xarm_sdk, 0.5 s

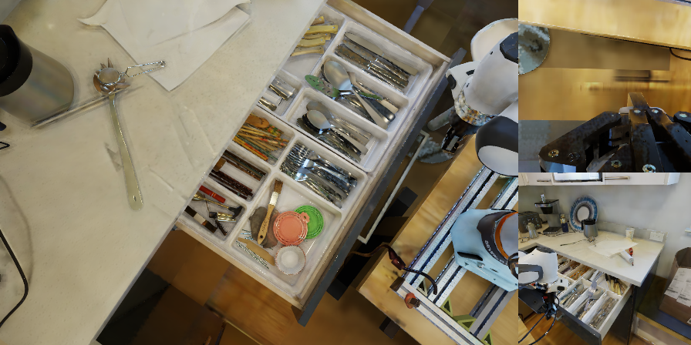R 235 -100 -24, -25 -1 -97, -14 99 3, 0. Camera 456 354 749, 10 -13 -99, -77 -64 1
arm.set_servo_cartesian([235.0, -100.5, -23.9, 178.4, -14.3, -171.8])
arm.set_gripper_position(4)

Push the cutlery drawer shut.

arm.set_servo_cartesian([232.2, -98.7, -87.5, 180.0, -15.2, -172.4])
